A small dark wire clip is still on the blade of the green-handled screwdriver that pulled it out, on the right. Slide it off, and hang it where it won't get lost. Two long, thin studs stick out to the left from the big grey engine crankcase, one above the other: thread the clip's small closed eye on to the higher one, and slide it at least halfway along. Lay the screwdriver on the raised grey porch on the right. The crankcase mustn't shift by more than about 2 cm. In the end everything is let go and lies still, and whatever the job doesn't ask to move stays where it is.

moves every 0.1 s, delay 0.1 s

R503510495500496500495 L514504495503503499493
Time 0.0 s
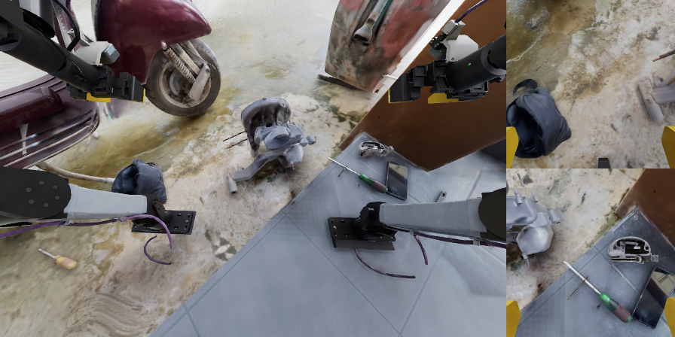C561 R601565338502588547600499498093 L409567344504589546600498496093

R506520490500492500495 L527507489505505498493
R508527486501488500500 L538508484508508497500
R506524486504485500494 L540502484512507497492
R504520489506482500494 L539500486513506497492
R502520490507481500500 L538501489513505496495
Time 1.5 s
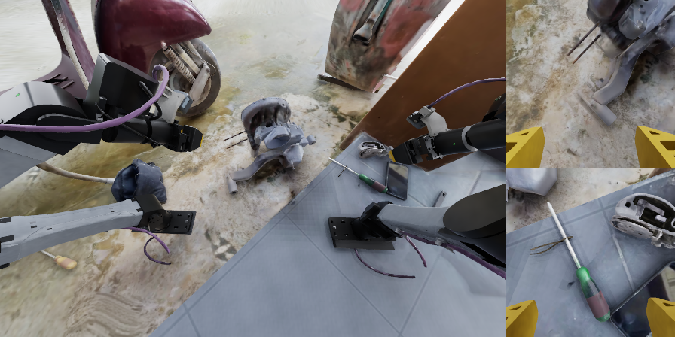C561 R612599320483589542593500537069 L456582324531575558590497456057

R502528489505481502495 L536497495514500491492
R502528489505481502500 L537496495513500490500
R502528488505481502494 L539496495513501490492
R501527488505481502494 L540498495512501491492
R500526489505482503500 L538498495511501491500
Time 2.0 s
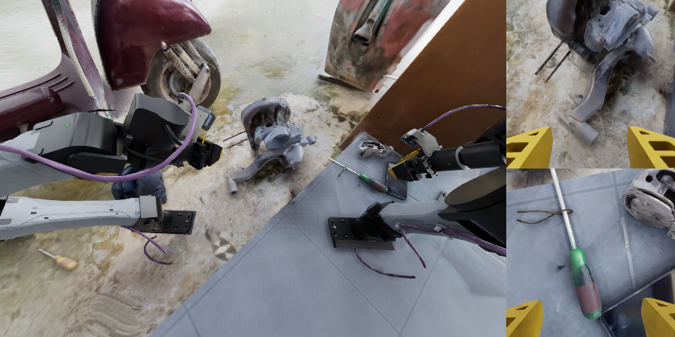C561 R617611314476589539584499554061 L471586317542565563584498447044

R497518493504486503500 L528496499509499492500
R496515494504488503495 L524495500508499492492
R495512495504490503495 L521492500508499492492
R495513493503491504500 L521494498507500493500
R494512493502492504500 L518497498506500494500
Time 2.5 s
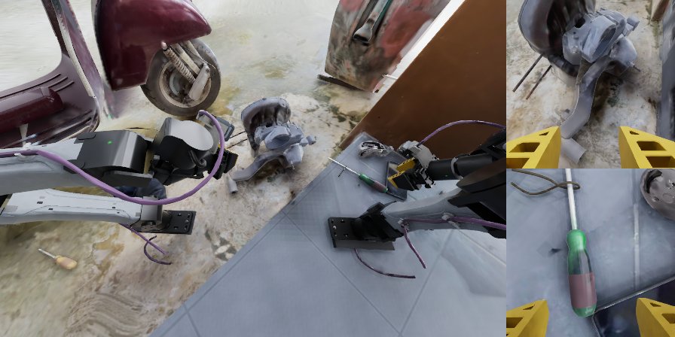C561 R619619311472589537576497565055 L482589315547559566581500442035

R493510494502493504500 L515496499505499495500
R492508495502495505500 L513495500505499495500
R492507494501496505500 L512495500505499495500
R492507494501496505500 L510496500504499496500
R491507494500496505500 L510497499504500496500
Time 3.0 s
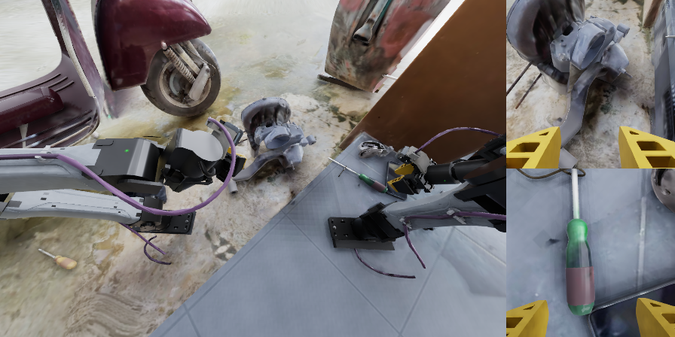C561 R620622310470588536571495570055 L487589313550555567580500440035

R490507494500496506500 L510497499504500497500
R490505495500497506500 L507497500504499497500
R490503495500498506500 L504496501503499497500
R489502496499499506500 L502496502503499498500
R488501496499499506500 L501496502502499498500
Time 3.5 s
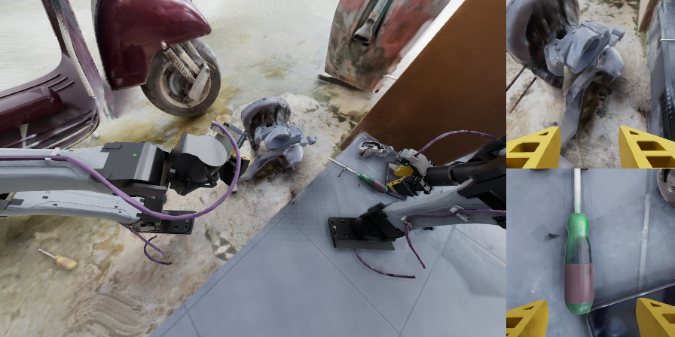C561 R621624309469588536569494572055 L490590312552553567579499439035

R488501496499500506500 L501495502502499498500
R488501496499500506500 L501496502502499498500
R488501496499500506500 L501496502502499499500
R488501496499500506500 L501496502502499499500
R488501496499500506500 L501496502502499499500
R489500496499500506500 L501496502502499499500
R491499497499500505500 L501496502502499499500
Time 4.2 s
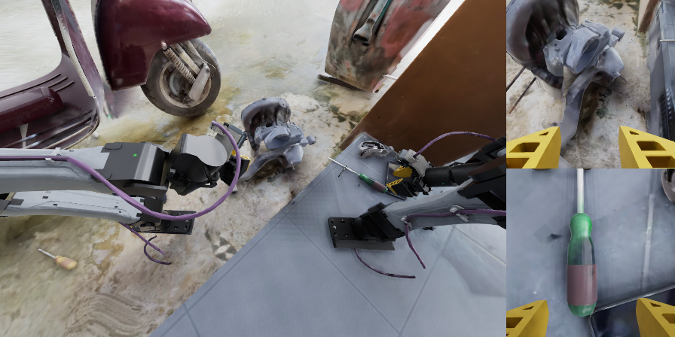C561 R620625309469588536569495572055 L490590312552553567579499439035

R492498498500500505500 L501496502502499499500
R493498498500500504500 L501496501
R493498498500500504500 L501497501
R493498498500500504500 L501498500
R492498498500500504500 L501498500
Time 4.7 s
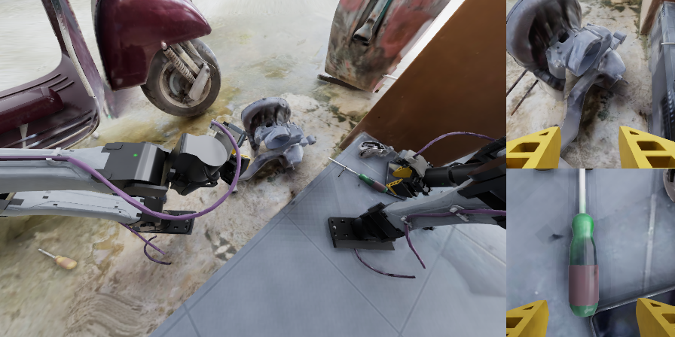C561 R620625309468588536569495572055 L490589313551552568580500440035

R492498498500500505500
R492498498500500505500
R493498499500500504500
R493498499500500504500
R493498499500500504500
R493498499500500504500
R493498499500500504500
R493498499500500504500
R493498499500500504500
R495499500500500503500
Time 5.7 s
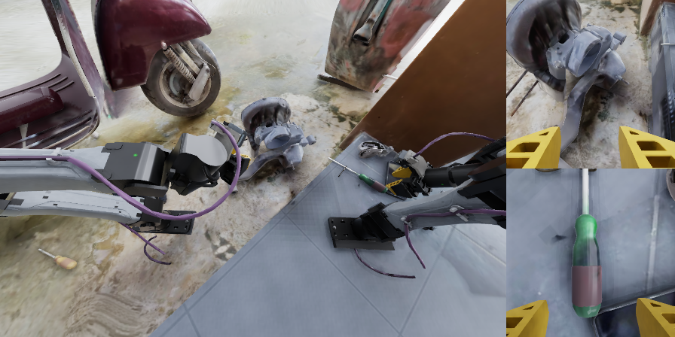C561 R619625308467587535569497573055 L490589313552552568580500440035

R497499500
R498499500
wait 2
R496510503
R493521505
R493530507
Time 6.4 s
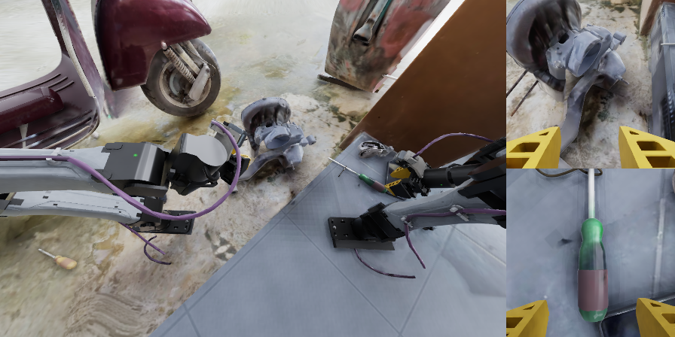C561 R617626308464587535569499573055 L490589313552552568580500440035

R498532511
R506528512502502496500
R511525512503503495500
R512519511503503495500
R509516508502503495500
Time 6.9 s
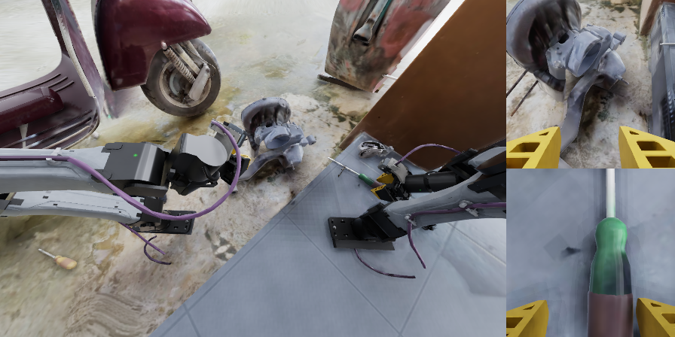C561 R614637308461586533568502573055 L490589313552552568580500440035

R509510508502502495460
R508506507502502496460
R507503506501502497479
R507503506501501497483
R507503506501501497483
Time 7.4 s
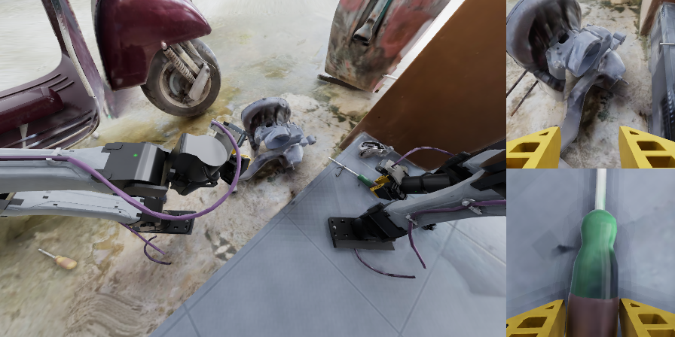C561 R614639309462586534568501573032 L490589313552552568580500440035

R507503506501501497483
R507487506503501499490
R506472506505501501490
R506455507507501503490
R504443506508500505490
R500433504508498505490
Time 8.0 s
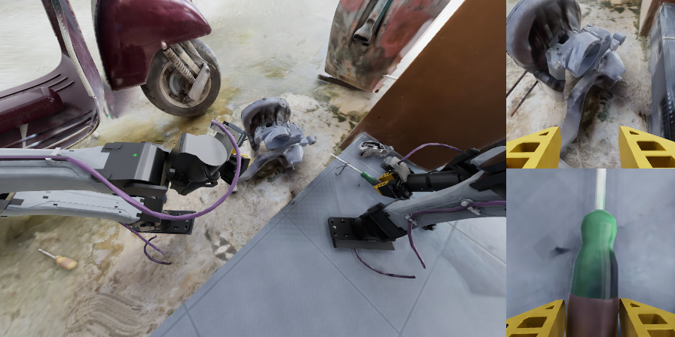C561 R616633310462585537569500572032 L490589313552552568580500440035

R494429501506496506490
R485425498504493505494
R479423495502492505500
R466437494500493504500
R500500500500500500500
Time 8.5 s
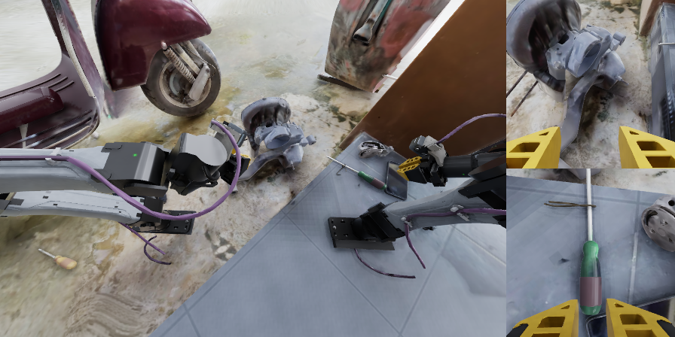C561 R617609312459581541566496575014 L490589313552552568580500440035

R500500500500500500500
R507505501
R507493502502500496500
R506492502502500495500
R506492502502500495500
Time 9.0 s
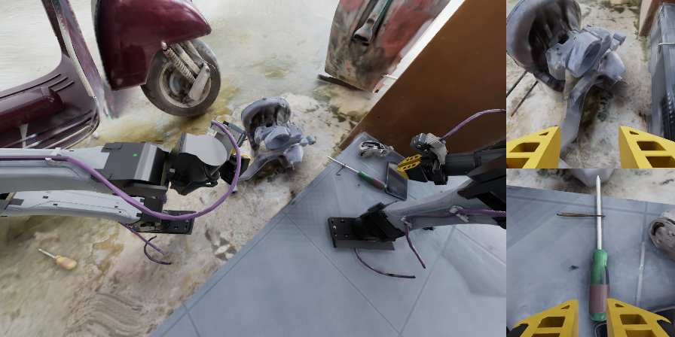C561 R615608311455580539564499576014 L490589313552552568580500440035

R508507504500501494518
R509522506499502492518
R509528505498502491510
R509536505496502491518
R513538506496503489518
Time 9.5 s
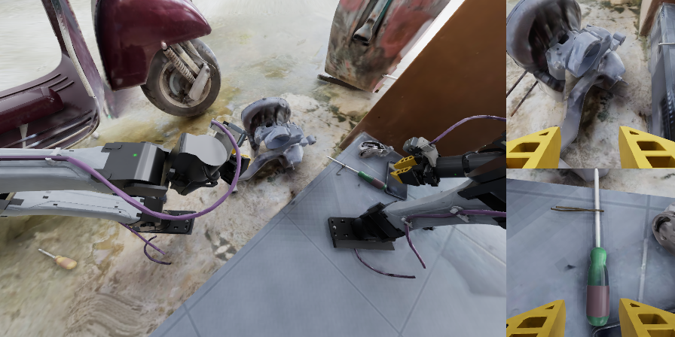C561 R615614312457581539565498576036 L490589313552552568580500440035

R514535506496503489509
R515534505496503491505
R516529506498503491505
R514526505498502492500
R512520504499502493500
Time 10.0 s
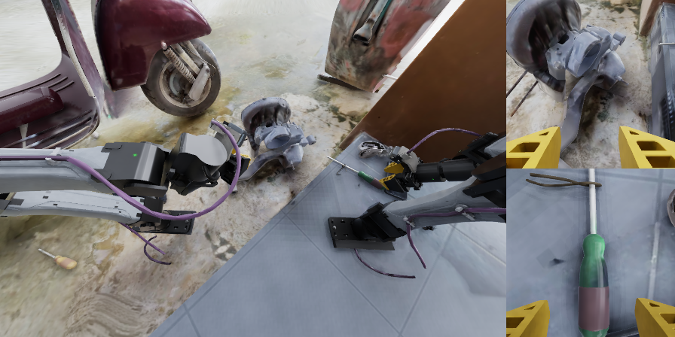C561 R616626313462585536566498575053 L490589313552552568580500440035

R511516503499501494500
R510515502499501495500
R509514501499501496500
R508513501499501496500
R508512501499501496500
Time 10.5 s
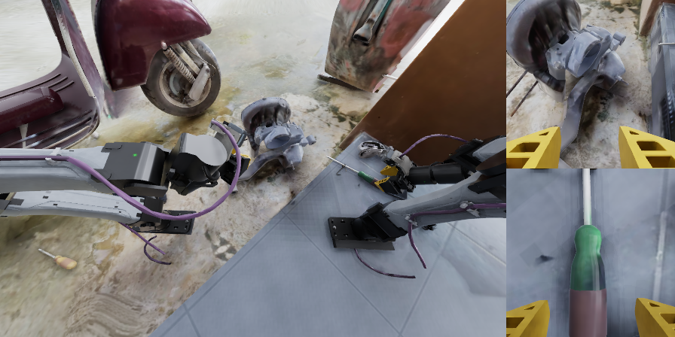C561 R617632314463586536566496575053 L490589313552552568580500440035

R508512501499501496500
R507511501499501496500
R507508500499501496500
R507505500499501496500
R507503500498501496500
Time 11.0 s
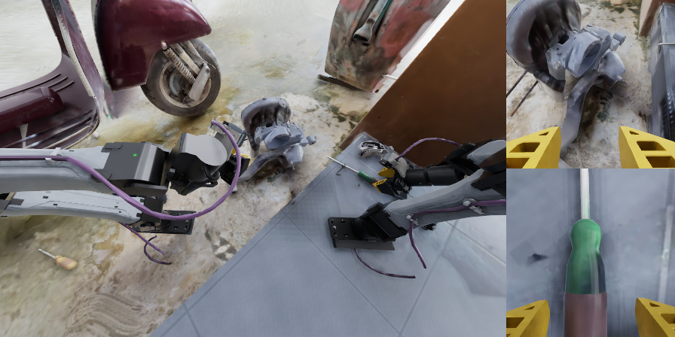C561 R617635314464586537566496575053 L490589313552552568580500440035

R506503500498501497500
R505503499498501497500
R505503500498501497500
R505503500498501497500
R506502500498501497500
R505502500498501497500
R505502499498501497500
R505502499498501497500
R505502500498501497500
R505502500498501497500
R505502500498501497500
R505502499498501497500
R505502500498501497500
R505502500499500497500
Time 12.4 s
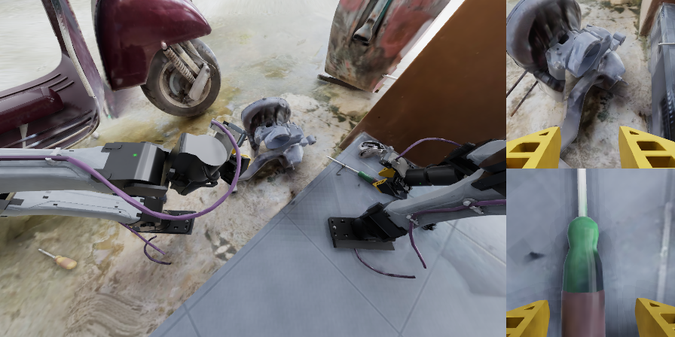C561 R618635314465586537566496575053 L490589313552552568580500440035

R504502500
R504501500
R504501500
R504501500
R504501500
R504501500
R504501500
R503501500
R502501500
hold
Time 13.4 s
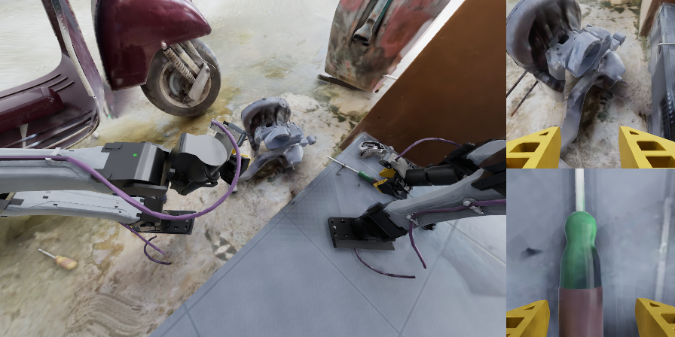C561 R618636314466587536566495575054 L490589313552552568580500440035

hold
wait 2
R498504499499501501500
R493512498498501503500
R491516497498502504500
R493513497498501504500
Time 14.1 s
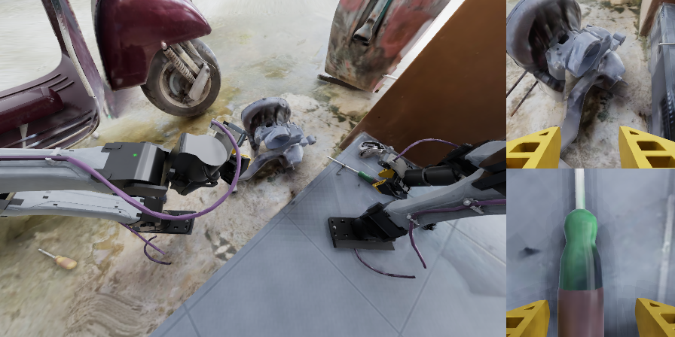C561 R618638314466587535566496575054 L490589313552552568580500440035

R498506499
R502501502
R501500501
hold
hold
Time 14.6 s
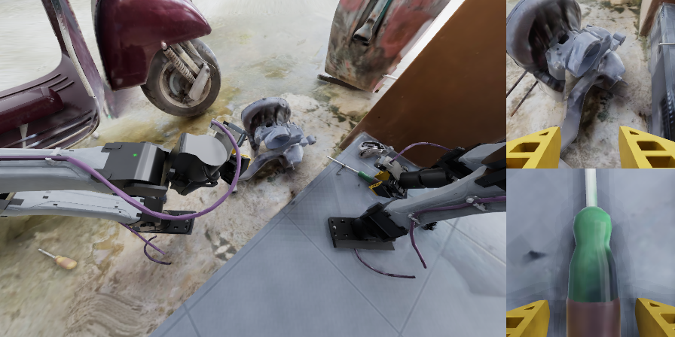C561 R616640313464587534567499574054 L490589313552552568580500440035

R500500501501501501460
R500500501501501501460
R500500501501501501475
R500500501500501501480
R500500501500501501480
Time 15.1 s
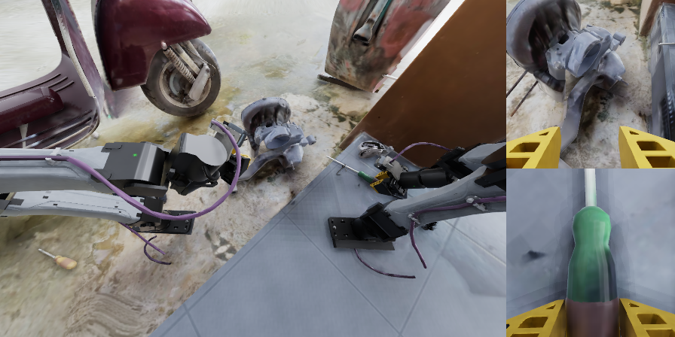C561 R616640313464587534567498574031 L490589313552552568580500440035

R500500501501501501480
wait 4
R500488501502500502490
R499476501504500504490
R499463501505500506490
R499453502507500506490
R497443503508499506490
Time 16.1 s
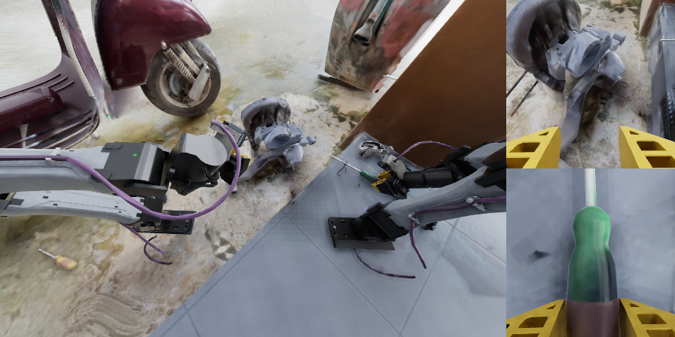C561 R617636313462586535568500573031 L490589313552552568580500440035

R493439501507498507490
R491431500505497507490
R489426498504496506490
R476424496503496506490
R463425494502496506490
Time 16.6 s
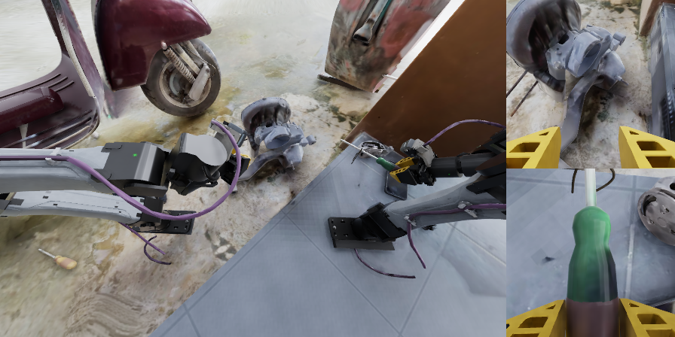C561 R620616315461583540568496574031 L490589313552552568580500440035

R449442492501496506490
R442458493500497506490
R441471493499499507490
R442480493499501507490
R443486493499502507490
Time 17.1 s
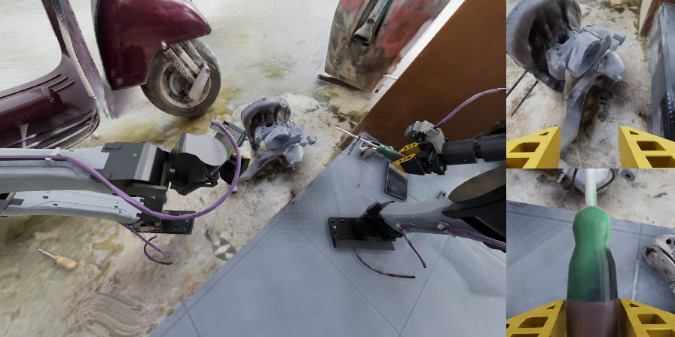C561 R605599315459582540563494578031 L490589313552551568580500440034

R445488494499503507490
R447489495499504506490
R450490497499504505490
R453490499500505504490
R456490501501506503490
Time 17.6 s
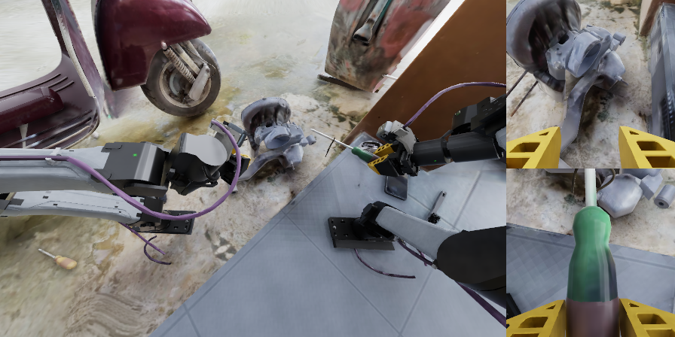C561 R586597312455582536560498580031 L490589313552551568580500440034

R459491503502508502490
R461492505502509501490
R464492508502510500490
R465491512503511500490
R465489515505512500490
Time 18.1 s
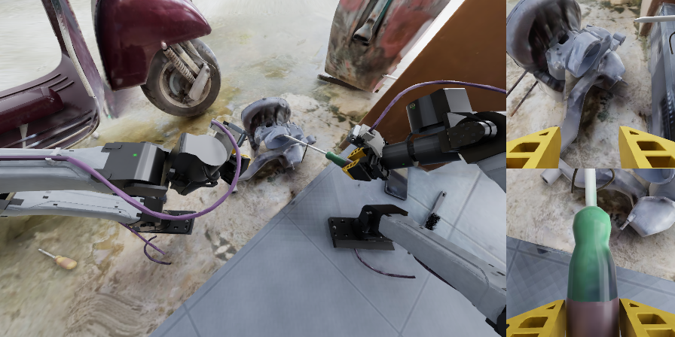C561 R565596307451582530555502584031 L490589313552551568580500440034

R464488517507513501490
R463486519508513502490
R462485521509513503490
R459483523509513503490
R456480523510512504490
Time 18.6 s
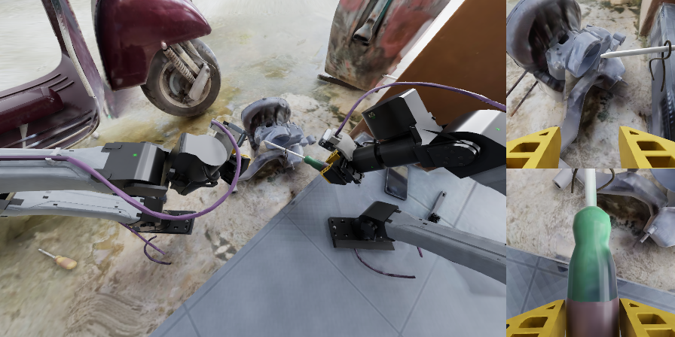C561 R548597305455585527555502584031 L490589313552551568580500440034

R456474524512511507490
R465469525513510509490
R469466524514509511490
R470467522513507510490
R469469519512505509490
